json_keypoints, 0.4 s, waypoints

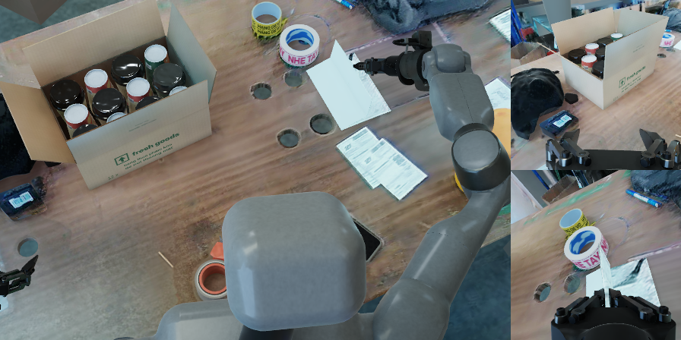R 779 -333 102, 56 47 -68, 25 -88 -40, 8. L 298 454 241, 76 -30 -58, -38 -93 -1, 89. Camera -215 30 1461, 47 -5 -88, -10 -99 0
{"right": {"points": [712.0, -389.6, 183.8, 775.9, -320.8, 107.6, 783.0, -345.9, 96.2]}, "left": {"points": [206.6, 490.0, 310.5, 277.1, 403.5, 240.1, 318.1, 504.9, 241.6]}}

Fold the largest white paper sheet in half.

{"right": {"points": [711.8, -388.6, 182.0, 773.2, -312.1, 109.3, 784.5, -351.3, 91.3]}}
